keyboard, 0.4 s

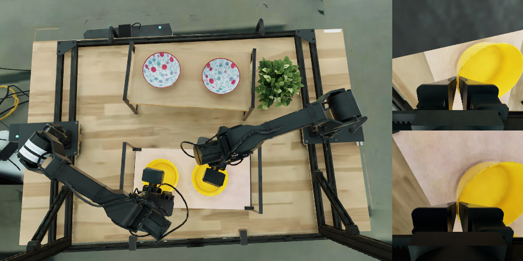R 54 941 82, -22 96 -15, -31 -21 -93, 2. L -134 938 -26, 21 96 18, 17 -22 96, 2. Camera 1029, -1 98 19, 100 1 0

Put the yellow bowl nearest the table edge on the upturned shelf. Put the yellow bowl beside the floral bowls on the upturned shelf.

R> f3 x2 L> a1 f2 s1 x2
